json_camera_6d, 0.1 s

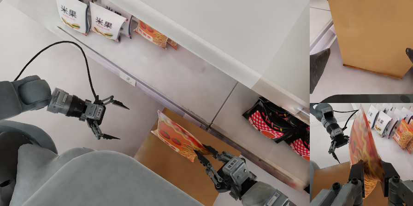R 105 110 731, -62 -51 60, 72 -68 17, 18. L -98 70 983, 87 33 36, -27 94 -21, 101. Camera 1080, 0 -22 -98
{"right": {"position": [0.105, 0.110, 0.731], "rotation": [-0.314, -0.535, -0.784, 0.717, -0.675, 0.174], "gripper": 0.018}, "left": {"position": [-0.098, 0.070, 0.983], "rotation": [0.413, -0.086, -0.907, -0.272, 0.939, -0.213], "gripper": 0.101}}

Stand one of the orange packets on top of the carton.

{"right": {"position": [0.097, 0.141, 0.730], "rotation": [-0.327, -0.524, -0.786, 0.679, -0.709, 0.190], "gripper": 0.000}, "left": {"position": [-0.098, 0.070, 0.983], "rotation": [0.412, -0.087, -0.907, -0.271, 0.939, -0.213], "gripper": 0.101}}
